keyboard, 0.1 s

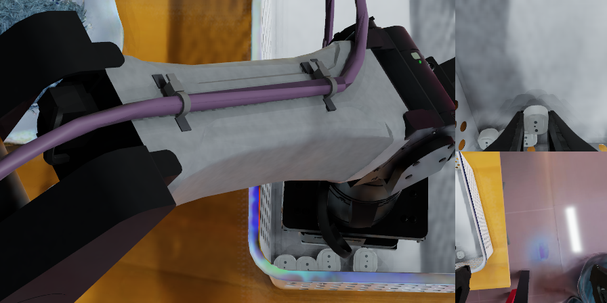R 324 470 162, 12 89 43, 96 0 -26, 90. L 90 743 207, 0 100 -2, 100 0 -8, 17. Camera 770, 0 94 34, 100 0 0

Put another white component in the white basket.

L> a1 x6
